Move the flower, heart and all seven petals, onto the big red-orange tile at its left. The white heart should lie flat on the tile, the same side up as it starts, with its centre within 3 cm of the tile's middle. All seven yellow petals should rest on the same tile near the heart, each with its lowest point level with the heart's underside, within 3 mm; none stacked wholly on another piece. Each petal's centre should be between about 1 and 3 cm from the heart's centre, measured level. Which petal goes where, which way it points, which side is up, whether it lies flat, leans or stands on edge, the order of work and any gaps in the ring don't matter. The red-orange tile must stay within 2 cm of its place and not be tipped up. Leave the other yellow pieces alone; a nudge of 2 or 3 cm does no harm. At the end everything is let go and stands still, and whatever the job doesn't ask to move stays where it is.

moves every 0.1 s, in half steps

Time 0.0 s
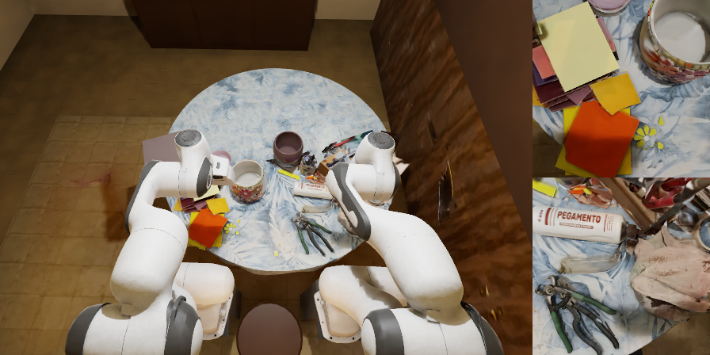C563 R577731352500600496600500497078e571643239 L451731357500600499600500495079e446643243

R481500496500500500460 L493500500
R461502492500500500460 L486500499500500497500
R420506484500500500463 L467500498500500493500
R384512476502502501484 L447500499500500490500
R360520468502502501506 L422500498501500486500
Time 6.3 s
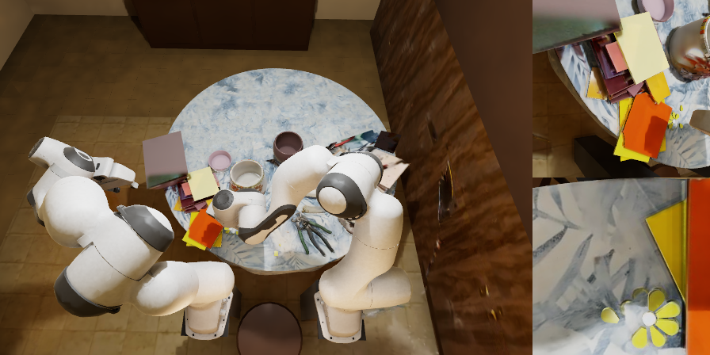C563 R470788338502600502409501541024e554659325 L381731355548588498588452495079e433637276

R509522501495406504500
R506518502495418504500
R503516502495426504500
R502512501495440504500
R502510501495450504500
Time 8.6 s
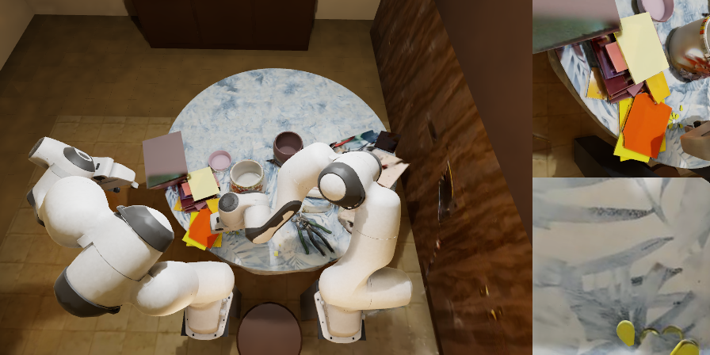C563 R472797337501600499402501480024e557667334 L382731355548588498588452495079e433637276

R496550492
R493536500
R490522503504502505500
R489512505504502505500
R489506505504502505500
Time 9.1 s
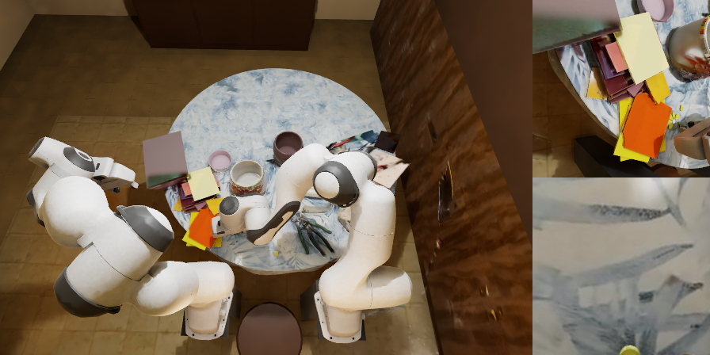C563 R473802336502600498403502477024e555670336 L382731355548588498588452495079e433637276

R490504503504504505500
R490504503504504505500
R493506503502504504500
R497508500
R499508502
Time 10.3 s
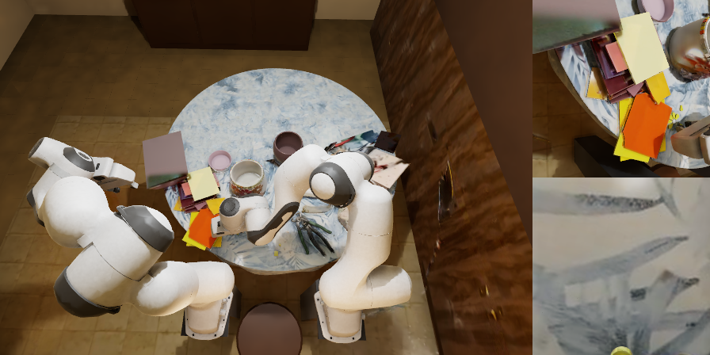C563 R472803336500600499402500479024e553671336 L381731355548588499588452495079e433637276

R500510500
R501512498
R500508497
R498504499
hold
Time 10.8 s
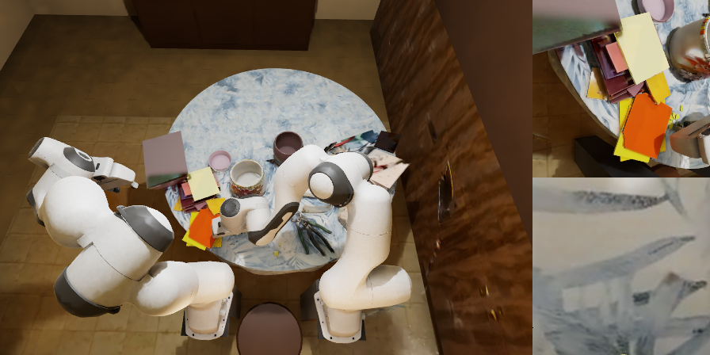C563 R472805336500600499402500479024e553672336 L381731355548588499588452495079e433637276

hold
R500502500
R500504500
R500504500
R500506500
R500504500
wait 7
R500500500
R500496500
R500496500
R500496500
R500496500
R500496500
R500496500
R500496500
R500496500
R500496500
R500496500500498500485
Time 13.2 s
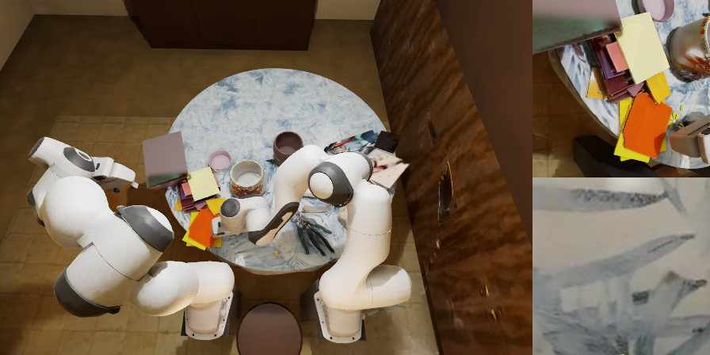C563 R472805336500600499402500479018e553672336 L381731355547588498588453495079e433637276

R500496500500498500485
hold
hold
hold
hold
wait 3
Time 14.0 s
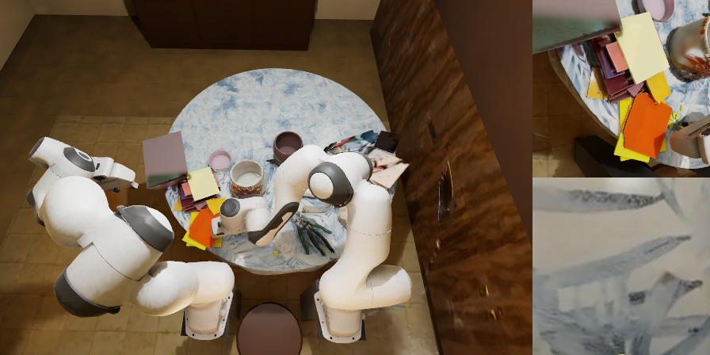C563 R471805336500600499402499479011e553672336 L381731355547588498588453495079e433637276

hold
hold
hold
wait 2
R505486496
R506474495
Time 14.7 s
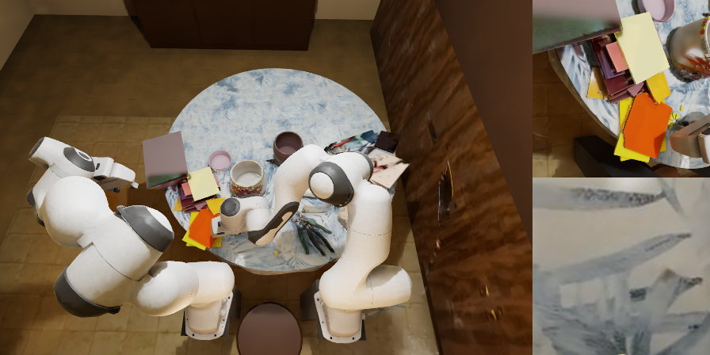C563 R471804336499600499402499478011e553672336 L381731355547588498588453495079e433637276

R501456496
R496444495
R469440495
R446442496
R416462496
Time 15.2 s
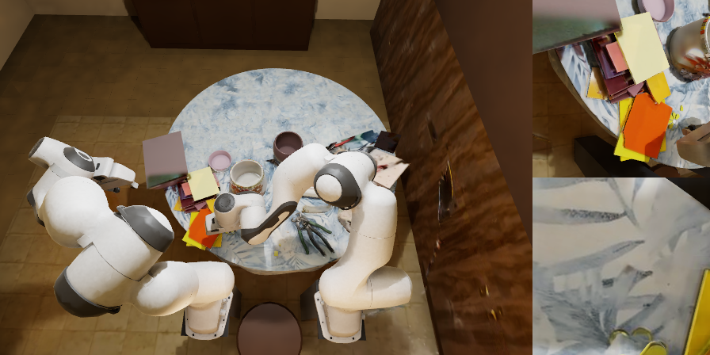C563 R466794336498600498402498479011e553668333 L381731355547588498588453495079e433637276

R393480502
R379498504
R372510504
R389532504
R407552507
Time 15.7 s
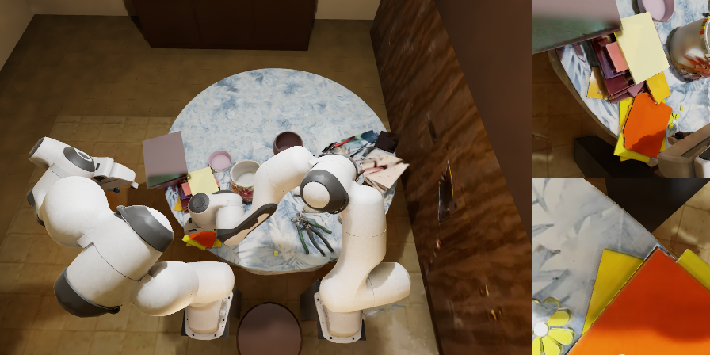C563 R446789336499600501403499477011e544671332 L381731355547588498588453495079e433637276

R440570508
R465578507495504496500
R483566507
R488548506
R488532506
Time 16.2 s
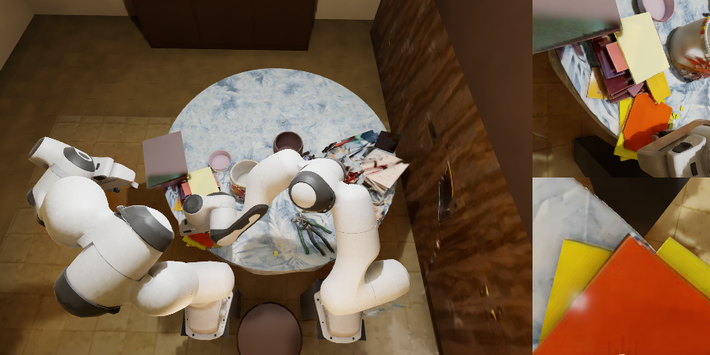C563 R442797336500600498402500479011e538678334 L381731355547588498588453495079e433637276

R488522506
R489518505
R493514503
R497512500
R500510500
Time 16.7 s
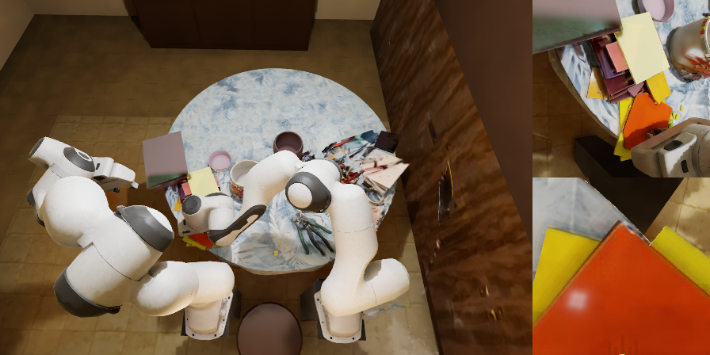C563 R440800337500600499402500478011e536681335 L381731355547588498588453495079e433637276

R502508501
R503506500
R503504500
hold
hold
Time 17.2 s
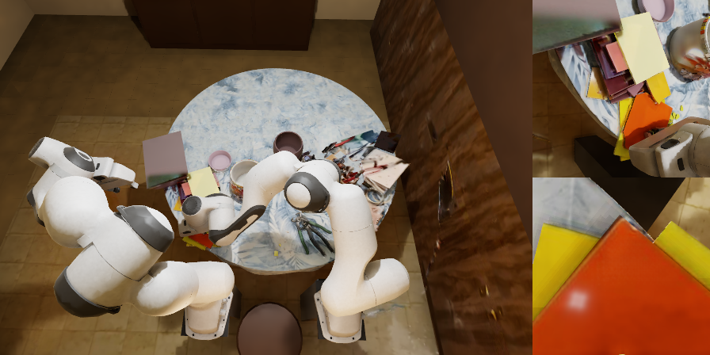C563 R440802337501600499403500478011e536682335 L381731355547588498588453495079e433637276

hold
hold
hold
hold
hold
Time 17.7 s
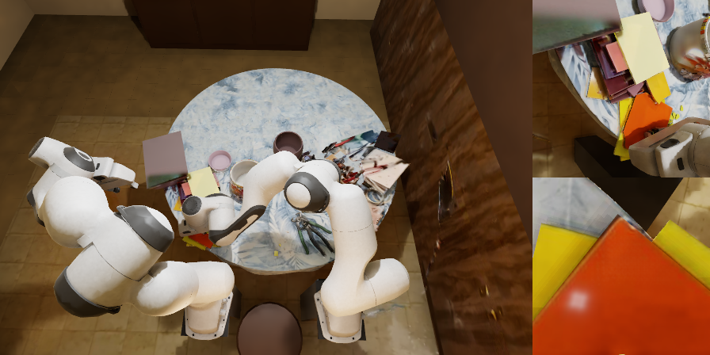C563 R440802337501600499402501479011e536682335 L381731355547588498588453495079e433637276

hold
hold
hold
hold
hold
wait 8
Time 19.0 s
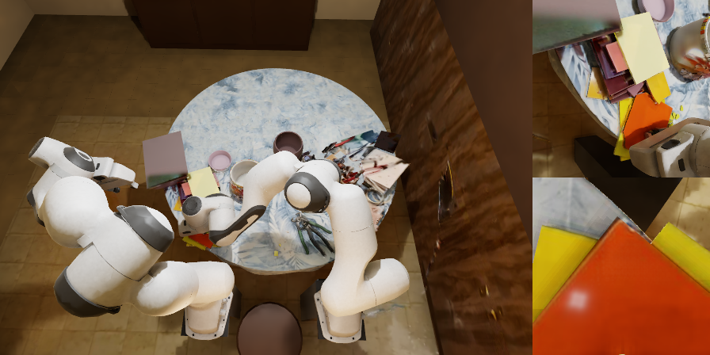C563 R440801337500600499402500479011e536682335 L381731355547588498588453495079e433637276

hold
hold
hold
R500502500500500500509
R500502500500500500509
R499502502500500500507
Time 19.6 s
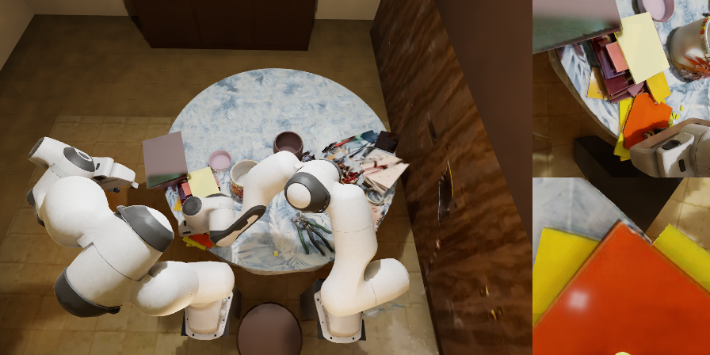C563 R440801336500600499402500479019e536681335 L381731355547588498588453495079e433637276

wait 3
R502492501
R503482500
R520470507500506500500
R535460513500512500500
R564456524499526502500
R590456533497536500500
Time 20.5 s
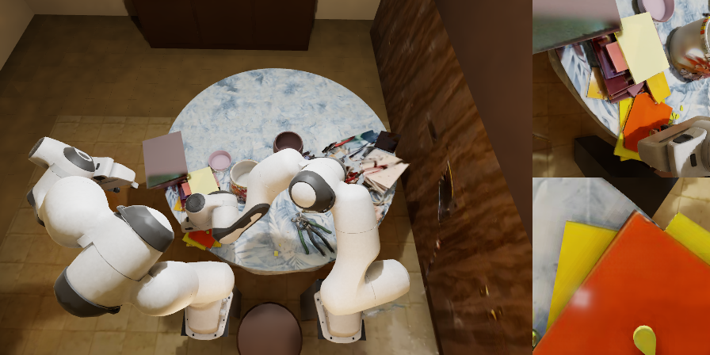C563 R445797340500600501401500486019e540677334 L381731355547588498588453495079e433637276

R614462540497544500500
R626468544496548499500
R627478540497548498500
R621486538498548499500
R597496526498540499500
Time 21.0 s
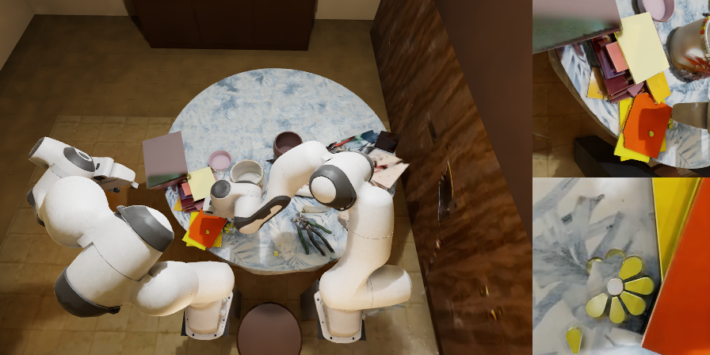C563 R466794350500600500401499515019e553668333 L381731355547588498588453495079e433637276

R576502518498532499500
R544500504498520499500
R520496497498512499500
R505494494497506500500
R497492493
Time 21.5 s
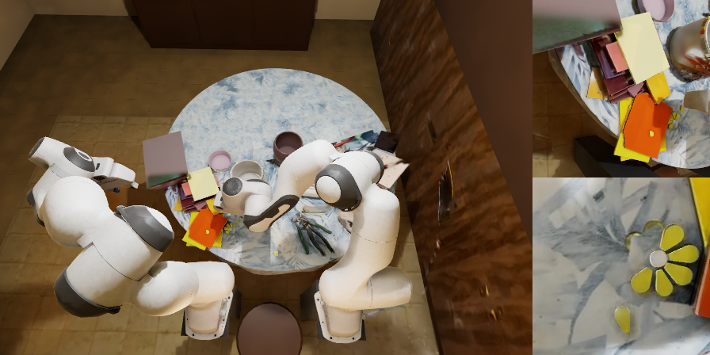C563 R474795352500600500403500526019e556665332 L381731355547588498588453495079e433637276

R498494496
R498494496
R498494496
R498496496
R498498496
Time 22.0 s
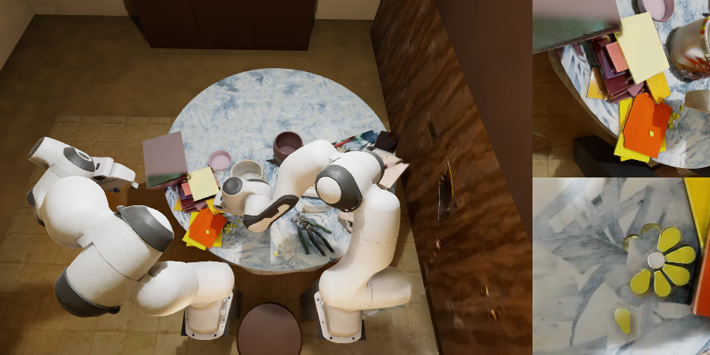C563 R474794352500600500404500528019e556664331 L381731355547588498588453495079e433637276

hold
hold
hold
hold
hold
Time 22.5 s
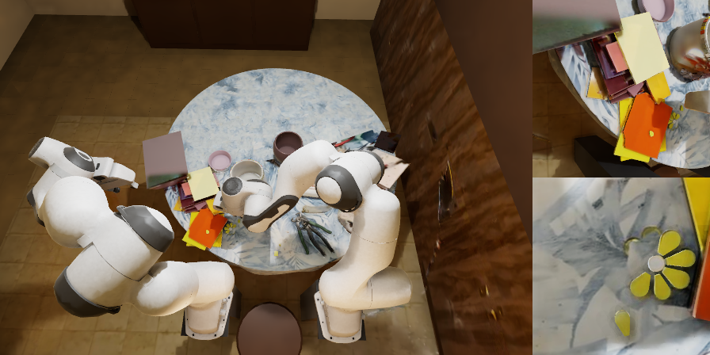C563 R474794351500600499404500527019e556664331 L381731355547588498588453495079e433637276

R497512498500498500506
R496524495500498500506
R496540492
R495554489
R496556492500498500500
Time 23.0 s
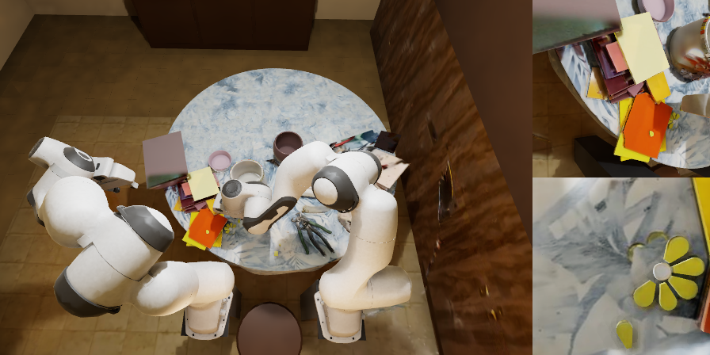C563 R474797350500600499403501525024e554665331 L381731355547588498588453495079e433637276

R494556495
R492546501
R490536507
R487530511
R487526511503506502500
